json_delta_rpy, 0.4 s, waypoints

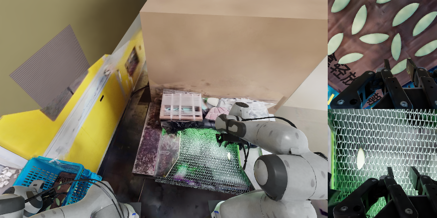R 377 -334 139, -22 11 -97, 14 99 8, 32. L 112 799 -35, 9 0 -100, -64 77 -6, 32. Camera -77 33 1129, 62 1 -79, -2 -100 -3

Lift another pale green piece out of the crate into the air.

{"right": {"position": {"x": 0.8, "y": 3.2, "z": 1.9}, "rotation": {"roll": 0.2, "pitch": 0.1, "yaw": -0.1}}, "left": {"position": {"x": 1.5, "y": 3.6, "z": -56.8}, "rotation": {"roll": 0.5, "pitch": -0.3, "yaw": 0.6}}}
